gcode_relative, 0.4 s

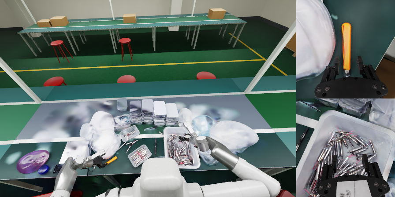R 420 -233 190, 62 23 -75, 35 -94 0, 50. L 279 423 63, 30 -46 -84, -84 -55 0, 36. Camera -68 36 1161, 69 1 -72, -2 -100 -3

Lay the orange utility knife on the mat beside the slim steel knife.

T1 G91 G1 X0.0 Y0.0 Z0.0 A0.0 B0.0 C0.0 S49.6
T2 G91 G1 X0.2 Y2.4 Z-18.7 A0.0 B0.0 C-0.4 S37.3
